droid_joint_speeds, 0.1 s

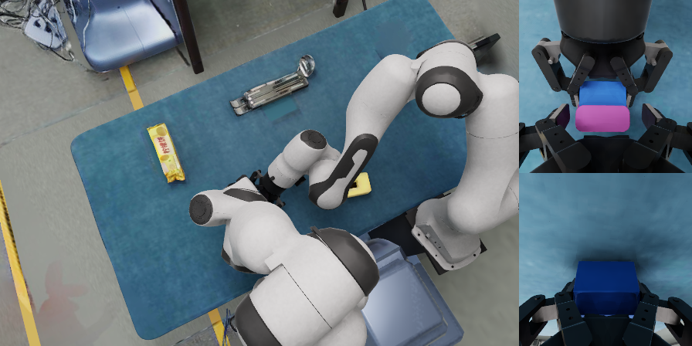R joints 2 45 43 -136 -24 187 90, 299 241 25, -9 57 -82, -99 -17 0, 60. L joints -18 -12 31 -171 -44 153 88, 292 257 71, 6 -41 -91, -98 -18 1, 85. Camera 52 346 1253, 26 -12 -96, -44 -90 0

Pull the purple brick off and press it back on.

[0.00, 0.00, 0.00, 0.00, 0.00, 0.00, 0.00, 0.77, 0.00, 0.02, 0.01, 0.01, -0.03, -0.01, 0.03, 0.00]
